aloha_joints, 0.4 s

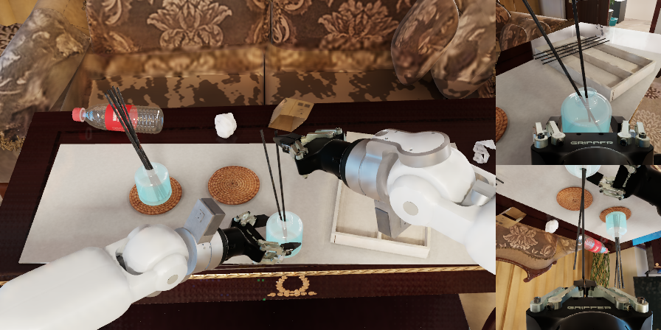R joints 52 41 -79 100 -71 22 -9, 653 -33 268, 71 57 -41, -64 77 -2, 2. L joints -16 -52 64 -88 -79 17 3, 643 -51 36, 51 -70 -49, -81 -59 0, 68. Camera 8 -3 886, 69 2 -72, 1 -100 -2
[-0.281, -0.908, 1.119, -1.537, -1.383, 0.304, 0.047, 0.66, 0.907, 0.717, -1.379, 1.752, -1.231, 0.389, -0.153, 0.02]

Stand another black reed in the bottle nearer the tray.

[-0.279, -0.908, 1.122, -1.536, -1.382, 0.305, 0.046, 0.56, 0.885, 0.714, -1.392, 1.763, -1.243, 0.370, -0.157, 0.00]
